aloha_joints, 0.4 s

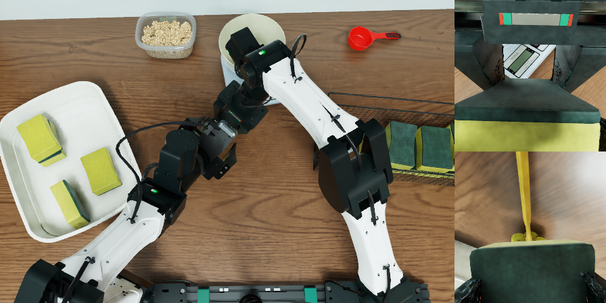R joints 31 134 118 -68 -27 68, 381 55 109, -13 45 -88, -62 -73 -28, 50. L joints -26 75 31 13 3 22, 338 77 145, 75 -41 -52, -61 -73 -30, 82. Camera 17 26 915, 34 3 -94, -1 -100 -4
[-0.459, 1.309, 0.542, 0.232, 0.048, 0.383, 0.89, 0.538, 2.335, 2.063, -1.182, -0.473, 1.187, 0.54]

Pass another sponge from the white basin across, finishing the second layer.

[-0.442, 1.147, 0.509, 0.096, 0.049, 0.367, 0.90, 0.534, 2.318, 2.063, -1.190, -0.468, 1.184, 0.50]
